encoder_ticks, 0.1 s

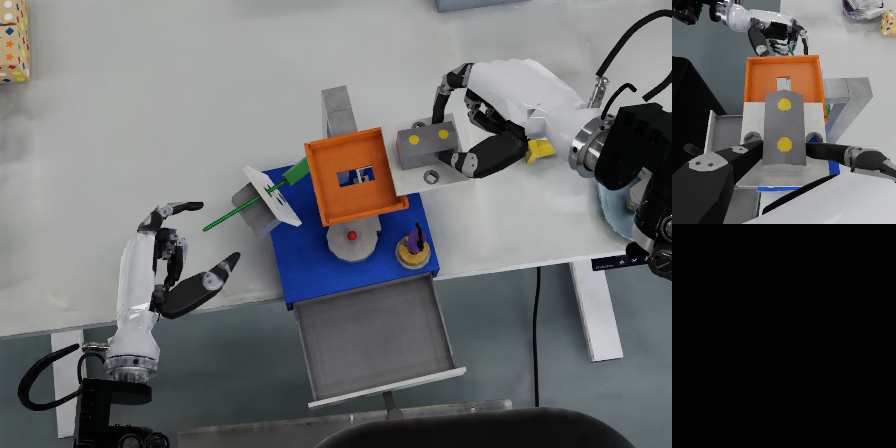R joints 59 -42 40 102 -58 19 -37, 428 -79 327, -13 74 -67, 99 15 -2, 27, tips -15 120 192, -16 175 201, -26 128 150, -48 134 144, -69 139 137. L joints 9 10 -62 -90 88 24 -2, 401 156 149, 54 -83 10, 84 55 0, 65, tips 57 113 194, 59 198 201, 60 135 146, 80 139 136, 101 145 128. Camera 95 35 1181, 29 -1 -96, -5 -100 0
2724,1574,2505,3206,1389,2265,1626,27,-15,120,192,-16,175,201,-26,128,150,-48,134,144,-69,139,137,2145,2159,1343,1021,3048,2321,2020,65,57,113,194,59,198,201,60,135,146,80,139,136,101,145,128

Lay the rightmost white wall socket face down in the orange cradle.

2745,1598,2493,3211,1385,2249,1603,10,-15,120,192,-16,175,201,-26,128,150,-48,134,144,-69,139,137,2145,2159,1343,1021,3048,2321,2020,69,57,114,194,59,198,201,60,136,146,80,139,136,101,145,128
